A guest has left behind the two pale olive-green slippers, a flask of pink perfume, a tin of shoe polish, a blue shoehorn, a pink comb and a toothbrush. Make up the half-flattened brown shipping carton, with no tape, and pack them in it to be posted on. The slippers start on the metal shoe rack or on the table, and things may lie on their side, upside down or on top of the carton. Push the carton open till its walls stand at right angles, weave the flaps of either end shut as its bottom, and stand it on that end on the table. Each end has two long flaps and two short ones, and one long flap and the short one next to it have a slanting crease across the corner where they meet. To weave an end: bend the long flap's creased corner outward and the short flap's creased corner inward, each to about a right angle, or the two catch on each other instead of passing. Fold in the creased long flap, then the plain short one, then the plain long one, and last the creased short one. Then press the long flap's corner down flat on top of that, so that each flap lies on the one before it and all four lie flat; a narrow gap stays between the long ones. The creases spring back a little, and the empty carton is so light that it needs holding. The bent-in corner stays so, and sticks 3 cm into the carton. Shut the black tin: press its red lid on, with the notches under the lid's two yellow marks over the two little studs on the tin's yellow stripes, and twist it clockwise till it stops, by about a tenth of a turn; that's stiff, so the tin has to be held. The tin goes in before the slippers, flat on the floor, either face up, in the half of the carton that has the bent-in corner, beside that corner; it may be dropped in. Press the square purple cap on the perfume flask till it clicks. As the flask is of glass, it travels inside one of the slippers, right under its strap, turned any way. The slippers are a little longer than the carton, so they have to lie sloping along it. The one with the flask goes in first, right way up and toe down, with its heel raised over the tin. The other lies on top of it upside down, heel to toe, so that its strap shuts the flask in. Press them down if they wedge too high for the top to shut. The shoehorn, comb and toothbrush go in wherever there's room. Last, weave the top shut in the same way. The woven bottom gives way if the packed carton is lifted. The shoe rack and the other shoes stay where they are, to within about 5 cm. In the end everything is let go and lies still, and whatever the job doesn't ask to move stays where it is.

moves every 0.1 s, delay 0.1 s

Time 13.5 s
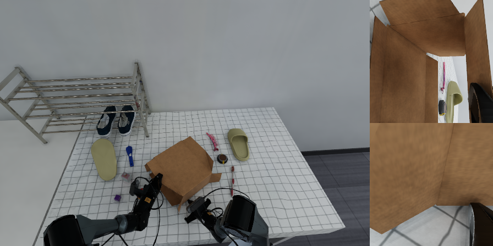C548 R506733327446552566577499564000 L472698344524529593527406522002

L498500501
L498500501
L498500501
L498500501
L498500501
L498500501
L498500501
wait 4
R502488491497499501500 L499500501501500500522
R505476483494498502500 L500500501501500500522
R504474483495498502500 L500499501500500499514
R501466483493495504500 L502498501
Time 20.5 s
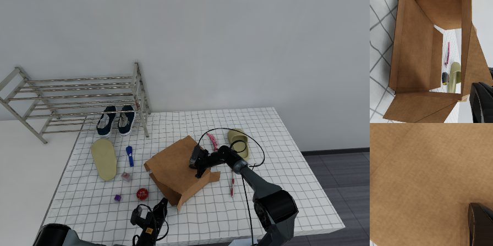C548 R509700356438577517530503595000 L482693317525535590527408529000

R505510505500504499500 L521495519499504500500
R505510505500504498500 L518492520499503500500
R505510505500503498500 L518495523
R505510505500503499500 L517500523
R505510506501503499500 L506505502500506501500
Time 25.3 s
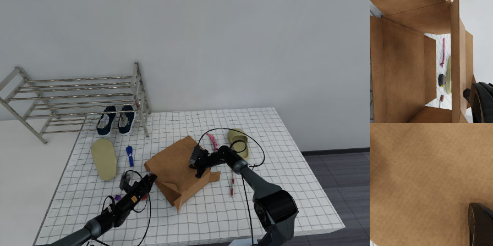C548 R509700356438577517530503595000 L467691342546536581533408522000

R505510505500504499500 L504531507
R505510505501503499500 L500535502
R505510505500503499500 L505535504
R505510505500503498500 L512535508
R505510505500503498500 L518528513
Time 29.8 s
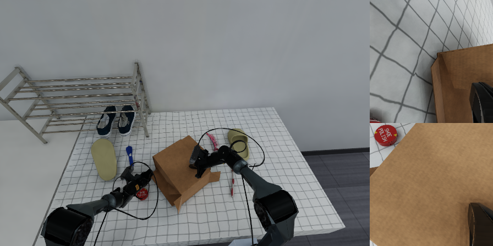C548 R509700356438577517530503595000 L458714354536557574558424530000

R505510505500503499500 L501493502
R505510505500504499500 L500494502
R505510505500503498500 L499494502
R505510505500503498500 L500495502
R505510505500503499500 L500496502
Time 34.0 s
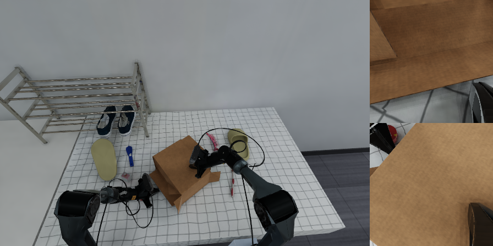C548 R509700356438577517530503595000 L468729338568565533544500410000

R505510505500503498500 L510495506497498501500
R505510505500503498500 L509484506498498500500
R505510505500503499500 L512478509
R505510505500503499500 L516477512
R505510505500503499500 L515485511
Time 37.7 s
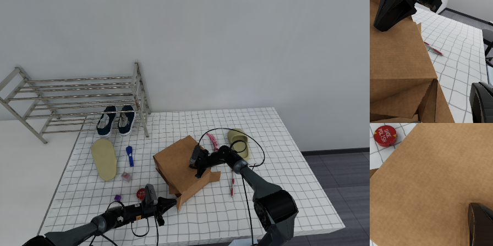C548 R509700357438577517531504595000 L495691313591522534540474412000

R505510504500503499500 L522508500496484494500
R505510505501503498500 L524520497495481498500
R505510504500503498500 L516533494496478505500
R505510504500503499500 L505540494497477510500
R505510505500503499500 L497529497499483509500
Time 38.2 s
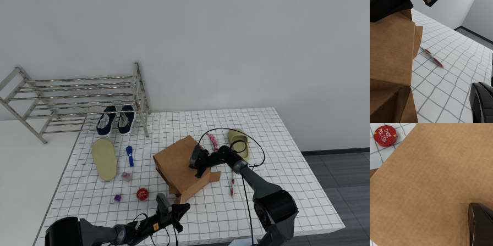C548 R509700357438577517531504595000 L506699309582523552557467425000

R505510504500503498500 L490529495501486512500
R505510504500503498500 L486531490502487514500
R505510504500503499500 L487527491502490513500
R505510504500503498500 L481527491503489514500
R505510504500503498500 L477528488504490516500
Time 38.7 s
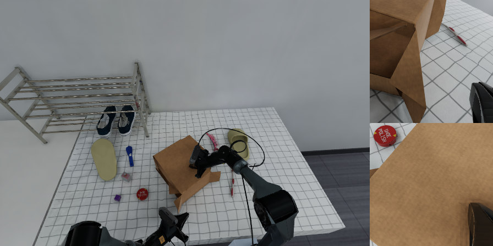C548 R509700357438577517531504595000 L503710304568536564573477436000

R505510504500503499500 L479524489504492514500
R505510504500503498500 L475523491504491516500
R505510504500503498500 L473524490505491517500
R505510504500503499500 L488518503505493515500
R505510504500503498500 L502511517504495510500
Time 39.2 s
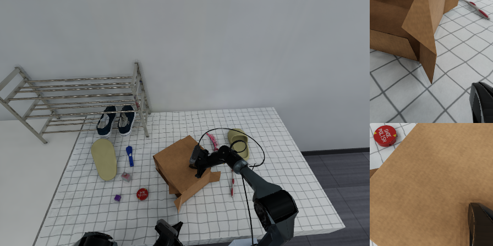C548 R509700357438577517531504595000 L496719298552546572583495444000

R505510504500503498500 L513505523503498506500
R505510504500503499500 L511505518501500504500
R505510505501503498500 L505505516501501504500
R505510504500503498500 L499505515500501504500
R505510504500503499500 L497505515500501504500
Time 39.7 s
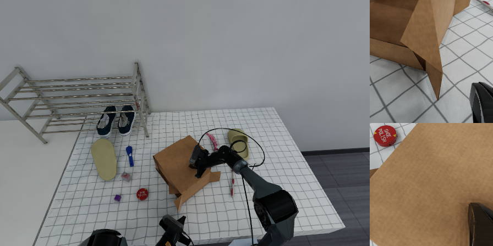C548 R509700357438577517531504595000 L501720305548546575585498447000

R505510505500503498500 L496505513500502503500
R505510504500503498500 L497504511501502503500
R505509504500503499500 L497504510
R505510504501503498500 L495505510
R505510504501503498500 L495506510
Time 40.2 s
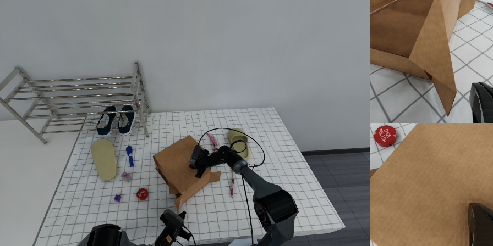C548 R509700357438577517531504595000 L501719310549545575584499446000

R505510504500503499500 L495506507
R505510504500503498500 L495506504
R505510505500503498500 L495505502
R505510504500503499500 L495505502
R505510504501503499500 L495505501
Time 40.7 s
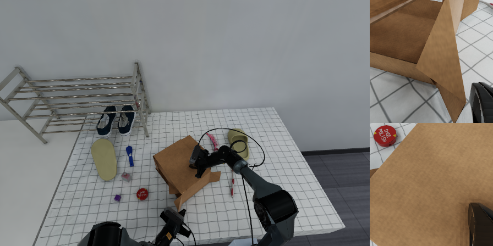C548 R509700357438577517531504595000 L501720312549545575584499446000

R505510504500503498500 L495505501
R505510504500503498500 L495504501
R505510504500503498500 L495504501
R505510504500503498500 L496503500
R505510504500503498500 L498502500
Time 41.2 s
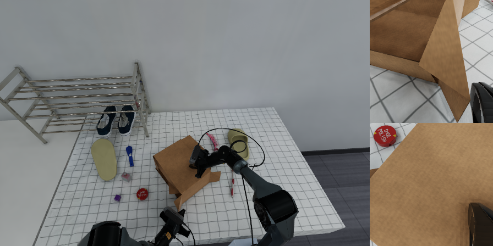C548 R509700357438577517531503595000 L500721312548546574584501445000

R505510504500503498500
R505510504500503498500
R505510504500503498500
R505510504500503498500
R505510504501503498500 L486500505
R505510504501503498500 L473500509
R505510504501503498500 L467499518
R505510504500503498500 L470495525500499497500
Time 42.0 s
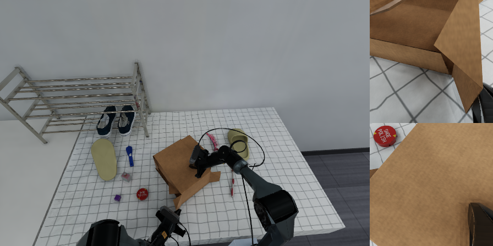C548 R509700357438577517531504595000 L492723314547550573583503445000

R505510504500503498500 L483492533501499496500
R505510504500503498500 L494492538502500496500
R505510504500503498500 L505492536502500496500
R505510504500503498500 L513494532501501497500
R505510504501503498500 L502490512
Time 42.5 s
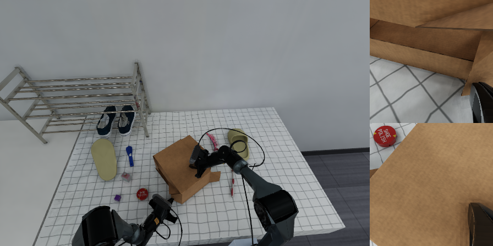C548 R509700357438577517531504595000 L487723327547549573584501445000

R505510504 L487485495
R505510504 L478482487
R505510504500503498500 L476473485
R505510504500503498500 L478463485
R505510504 L486450490
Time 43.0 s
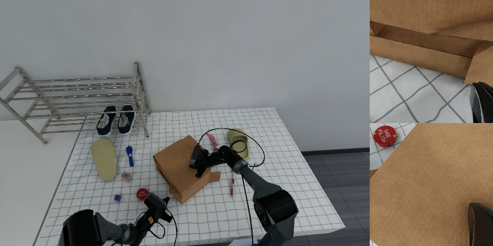C548 R509700357438577517531504595000 L480714323549547574583500445000

R505510504 L491443495
R505510504 L508454505
R505510504 L522466513
R505509504 L523492508
R505510504 L518509500
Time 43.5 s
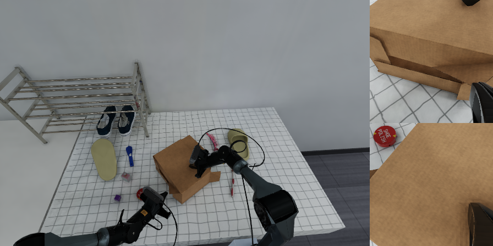C548 R509700357438577517531504595000 L482699325548548574583501445000

R505510504 L510513497
R505510504 L511511498
R505510504 L512510500502499498500
R505510504 L512510501502499498500
R505510504 L510507502502499498500
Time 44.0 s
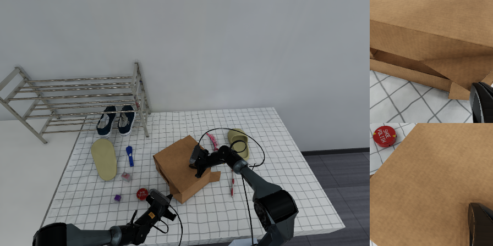C548 R509700357438577518531503595000 L487707323548550572583501444000

R505510504 L507501503502499497500
R505510504 L508499504502499497500
R505510504 L509498505502499497500
R505510504 L511498506502499498500
R505510504 L512496506502500497500
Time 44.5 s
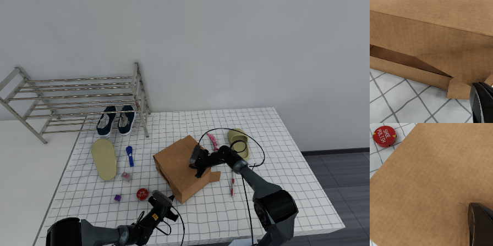C548 R509700357438577518531503595000 L488711324547550573584501445000

R505510504 L513495506502500497500
R505510504 L511494506502500497500
R505510504 L509493506503499497500
R505510504 L507492505503499497500
R505510504 L506491505503499497500
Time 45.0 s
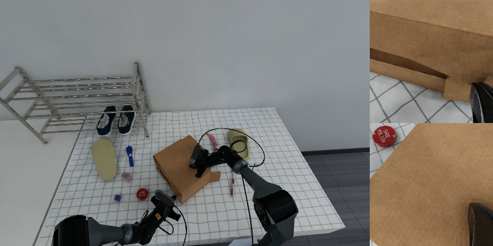C548 R509700357438577518531503595000 L490712324547550573583501445000

R505510503 L506491505502499497500
R505510504 L506491504502499497500
R505510504 L505492504502499497500
R505510503 L503493503502499498500
R505510503 L502496502
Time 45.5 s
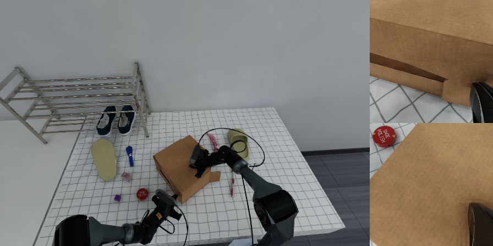C548 R509700357438577518531503595000 L491710325548548574584501445000

R505510503
R505510503
R505510503
R503495504500503499500 L491494493499501499500
R501480505499504501500 L481489486498501498500
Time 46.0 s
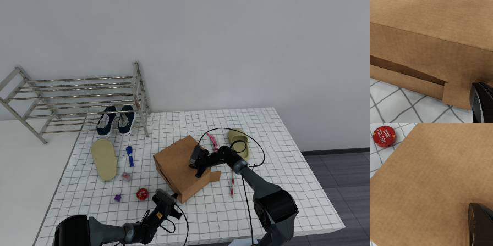C548 R509700357438577518532504595000 L492709326548547574584500446000

R500471507499505501500 L475489482497501498500
R498461518499509506500 L478491485491502497500
R496453530499515512500 L484489490487504495500
R496451538498518516500 L481478501483504494500
R497452542497520518500 L477468510482505494500
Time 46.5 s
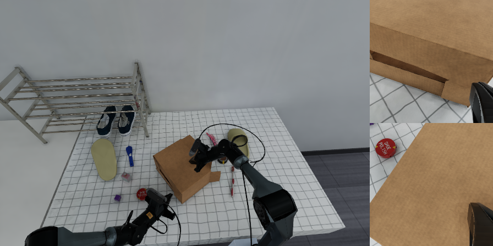C548 R508691362437575518540513591000 L484700323553547570583487446000

R498455539497518518534 L469471510485502499540
R500458534497516517534 L462481505488500504540
R500460531498515516523 L458490502490498508540
R500468523500511512500 L470497499492499506540
R501467523500510512500 L469498497493497507533
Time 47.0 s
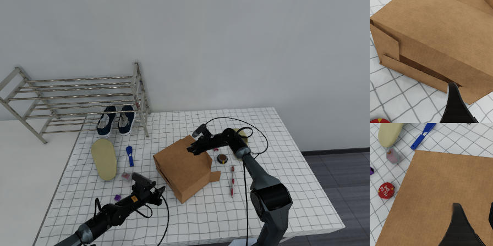C548 R507681373429566524553529579033 L471688329552556564584478451060

R503464524500511513500 L464498496494495509517
R504460527499512515500 L456497496492492509505
R503465522500510512500 L466500496494494508500
R504464521500510513500 L466501493493494508500
R505462522500510514500 L462501491493492508500
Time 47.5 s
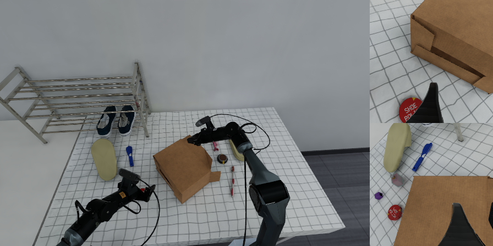C548 R507674380424559527557540572033 L459685329542564564589484458077

R507458525499511516500 L454500490492489509500
R506464520501509512500 L467502491494492507500
R507464520500509513500 L467502488494491507500
R508462521499509515500 L463501486493489508500
R509460523498510517500 L458500485493487508500
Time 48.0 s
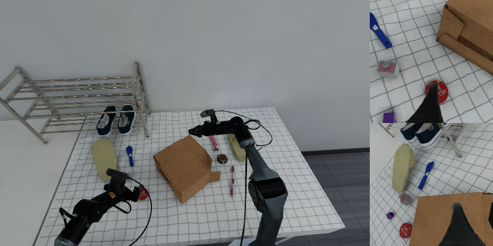C548 R508666387419550531557553563033 L444683326527571565595490472077

R511470525497510517500 L456500483492486509500
R512481526496509518500 L455501480492485509500
R512488525496508517500 L459501480492486508500
R509502520498507512500 L473503484494491505500
R507513515499506508500 L486504489495495503500
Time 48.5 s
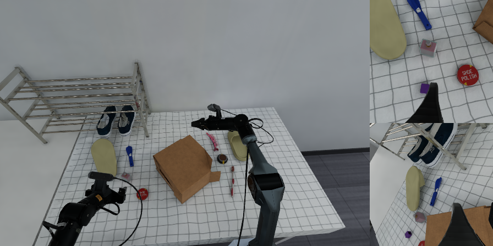C548 R511666394414539533551570550033 L429681321507577564599499490077

R505522512500505505500 L494505492497498501500
R505516512502505504500 L496504493497499501500
R507518511502506502500 L497505494497499501500
R507521509502506501500 L497505494497499501500
R507524508502506501500 L498504495
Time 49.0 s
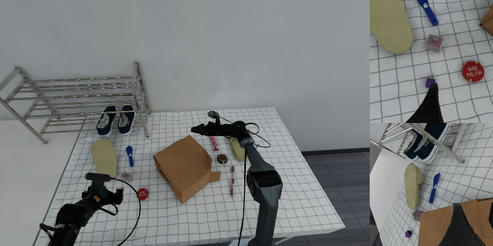C548 R511679394413538531549574547033 L428681320506578562600500491077

R507519509502506501500 L498503496
R507515508503506500500 L499503497
R507511507503506500500 L500502499
R507508506503505500500 L500502499
R507506507503505500500 L500502499
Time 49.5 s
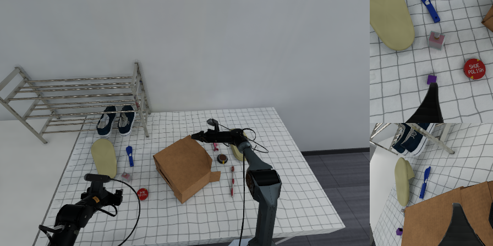C548 R512691393414540530550574544033 L427681320505578562600500492077

R507504508503506500500 L500502499
R507501508503506500500
R507501508503506500500
R506501508503505500500
R506501508502505500500
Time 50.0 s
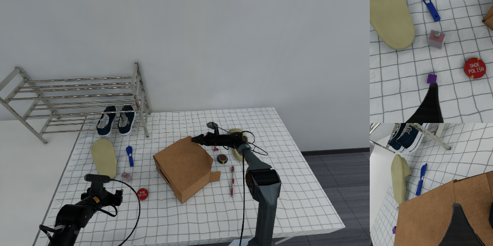C548 R512695392414541531551574544033 L427682319505579561600500492077

R506502508502506499500
R506501508502506499500
R506498509503505499500
R506495509503505500500
R505494509503505500500
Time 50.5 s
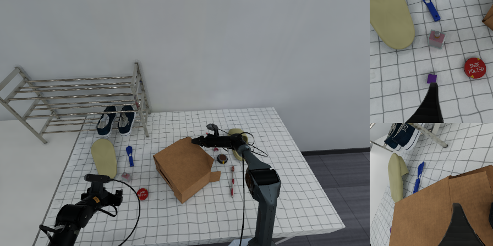C548 R512697392414542531551574543033 L427682319505579561600500492077

R505493509503505500500
R505494509503505500500
R505494508503504500500
R503494505502503500500
R502494503
